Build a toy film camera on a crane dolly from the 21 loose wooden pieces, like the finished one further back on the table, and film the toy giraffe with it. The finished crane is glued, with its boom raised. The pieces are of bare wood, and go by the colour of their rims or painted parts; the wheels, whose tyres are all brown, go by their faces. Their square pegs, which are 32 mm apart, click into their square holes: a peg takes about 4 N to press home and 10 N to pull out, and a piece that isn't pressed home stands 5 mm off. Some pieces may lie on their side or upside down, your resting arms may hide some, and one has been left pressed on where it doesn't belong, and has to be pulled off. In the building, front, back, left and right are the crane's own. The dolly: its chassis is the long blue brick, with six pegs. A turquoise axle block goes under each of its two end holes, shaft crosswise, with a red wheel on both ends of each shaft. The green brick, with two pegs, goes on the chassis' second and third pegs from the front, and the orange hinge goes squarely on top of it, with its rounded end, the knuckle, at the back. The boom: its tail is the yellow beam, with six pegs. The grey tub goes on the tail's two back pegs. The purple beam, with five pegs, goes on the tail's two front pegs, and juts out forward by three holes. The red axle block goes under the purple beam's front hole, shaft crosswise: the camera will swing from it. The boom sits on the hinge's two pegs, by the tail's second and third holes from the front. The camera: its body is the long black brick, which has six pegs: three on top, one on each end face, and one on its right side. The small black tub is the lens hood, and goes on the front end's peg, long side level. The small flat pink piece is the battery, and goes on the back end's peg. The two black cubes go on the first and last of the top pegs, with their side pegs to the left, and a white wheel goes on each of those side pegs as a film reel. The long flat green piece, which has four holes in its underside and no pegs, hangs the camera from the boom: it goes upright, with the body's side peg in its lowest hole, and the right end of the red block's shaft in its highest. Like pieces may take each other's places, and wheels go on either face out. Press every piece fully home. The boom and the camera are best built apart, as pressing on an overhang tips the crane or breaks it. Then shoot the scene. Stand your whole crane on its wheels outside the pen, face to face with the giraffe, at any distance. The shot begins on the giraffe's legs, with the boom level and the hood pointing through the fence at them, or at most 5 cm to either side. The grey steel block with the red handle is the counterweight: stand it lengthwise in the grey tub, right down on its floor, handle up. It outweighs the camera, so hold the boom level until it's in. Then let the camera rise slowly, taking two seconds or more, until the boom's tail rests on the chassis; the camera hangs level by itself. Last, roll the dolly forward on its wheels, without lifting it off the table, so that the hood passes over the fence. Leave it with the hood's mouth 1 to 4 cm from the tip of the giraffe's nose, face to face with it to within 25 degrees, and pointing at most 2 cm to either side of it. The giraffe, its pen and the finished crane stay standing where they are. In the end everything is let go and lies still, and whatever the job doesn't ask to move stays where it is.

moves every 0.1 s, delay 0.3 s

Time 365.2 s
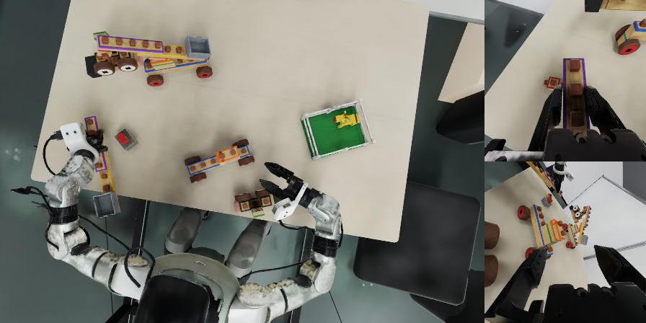C586 R513689258415521549511417555071e547685193 L391709287487568572598498520031e394679213

L484508498501505502490
L489511498500503502490
L492512498
L492511498499501501490
L493509498
